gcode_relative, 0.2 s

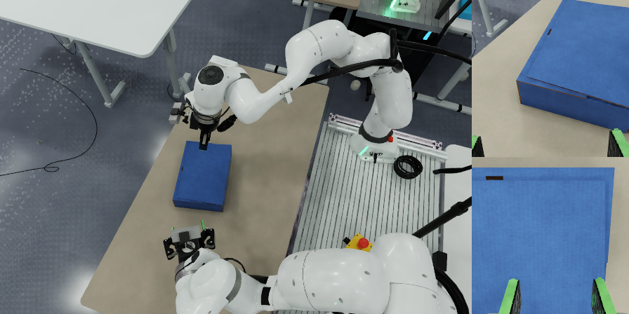R 624 -13 171, 16 3 -99, 21 -98 0, 55. L 557 298 168, 47 -76 -45, -85 -53 0, 89. Camera 305 570 1169, 16 -48 -86, -95 -32 0

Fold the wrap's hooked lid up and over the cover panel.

T1 G91 G1 X-0.8 Y-0.6 Z2.4 A0.2 B-0.3 C-0.1 S89.4
T2 G91 G1 X0.0 Y0.0 Z0.0 A0.0 B0.0 C0.0 S89.2
